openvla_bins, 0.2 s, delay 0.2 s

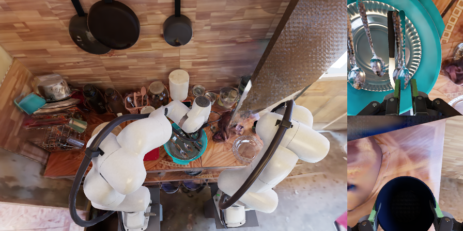R 593 79 1263, -15 -12 98, 96 -24 12, 73. L 141 105 1106, 3 50 87, 78 -55 29, 20. Camera 1210, -2 -49 -87

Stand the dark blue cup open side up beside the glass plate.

128 128 128 127 128 127 95 128 128 128 128 128 128 55
